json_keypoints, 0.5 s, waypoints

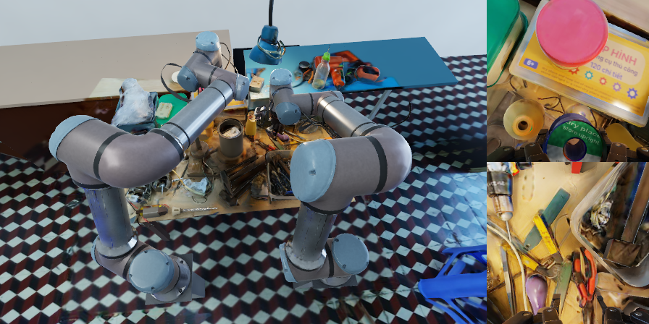R 528 -168 111, -6 -6 -100, -67 74 0, 40. L 645 78 208, 7 -3 -100, 45 -89 6, 57. Camera -118 30 1006, 50 -3 -86, -8 -100 -1
{"right": {"points": [535.3, -160.9, 230.2, 547.8, -190.4, 110.7, 507.8, -146.0, 110.5]}, "left": {"points": [637.1, 81.5, 327.6, 662.6, 43.0, 210.2, 628.0, 112.1, 205.6]}}

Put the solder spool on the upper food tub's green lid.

{"right": {"points": [546.1, -132.6, 203.5, 558.8, -162.3, 84.0, 518.5, -117.5, 83.8]}, "left": {"points": [693.3, 243.7, 331.6, 713.1, 226.1, 213.0, 691.9, 256.9, 210.8]}}
